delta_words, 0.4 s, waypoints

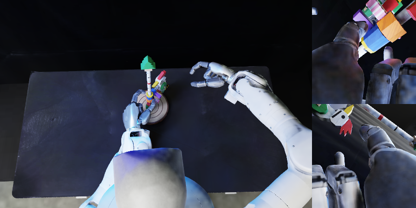R 141 982 487, -86 50 -11, 0 -23 -97, 44, tips -50 -68 203, -48 -122 203, -26 -75 100, -5 -78 94, 13 -85 83. L -40 1094 452, 61 26 75, -78 0 63, 43, tips -47 71 198, -47 124 199, -25 76 99, -4 79 94, 15 84 84. Camera 1231, -1 93 36, 100 1 0

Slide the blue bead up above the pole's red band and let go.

R right 0 open 2t500500500i500501500m500500500l500500500 L right 4 down 1 away 5 tipaway 0 close 1i500501500
